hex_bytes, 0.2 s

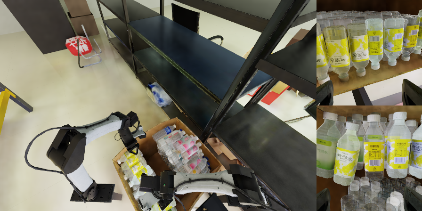R -8 766 41, -17 98 -13, -60 0 80, 78. L -152 742 264, 22 93 -31, 55 -38 -74, 72. Camera 791, 0 78 62, 100 1 0

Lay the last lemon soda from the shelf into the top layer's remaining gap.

8017FC804800800800353800800800800800800420
